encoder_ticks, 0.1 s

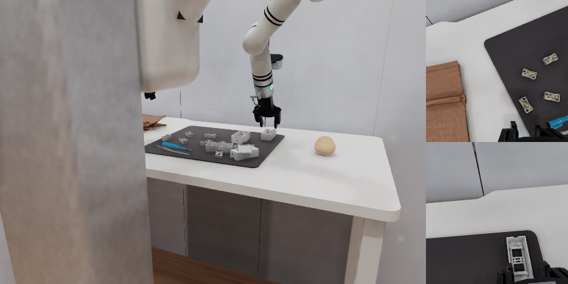R joints 70 96 11 62 43 -42 -88, 497 -131 62, 53 -1 -85, -2 -100 0, 44. L joints -67 -48 172 106 98 34 -220, 345 240 157, 24 -11 -97, -42 -91 0, 27. Camera -517 -386 295, 87 40 -28, 41 -91 0
2844,3136,2177,2750,2532,1575,1052,44,1286,1499,4007,3253,3167,2439,-453,27

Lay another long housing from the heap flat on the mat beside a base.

2844,3127,2180,2868,2455,1490,1150,50,1286,1499,4007,3253,3167,2439,-453,28
